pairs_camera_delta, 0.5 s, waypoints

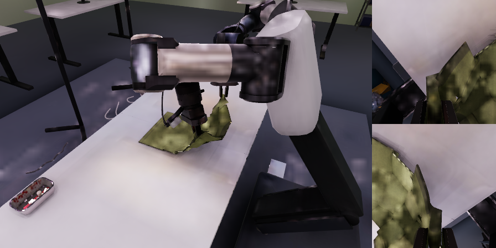R 178 -135 1119, -1 93 37, 99 -4 13, 12. L 43 33 900, 21 90 38, -42 -27 87, 12. Camera 755, 0 -79 -61

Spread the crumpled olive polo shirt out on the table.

R: position x=+7 y=+5 z=+4 rotation rx=+0.5 ry=+1.8 rz=-0.2 grip=-3 | L: position x=+4 y=+9 z=-1 rotation rx=+0.0 ry=-1.9 rz=-1.0 grip=-4
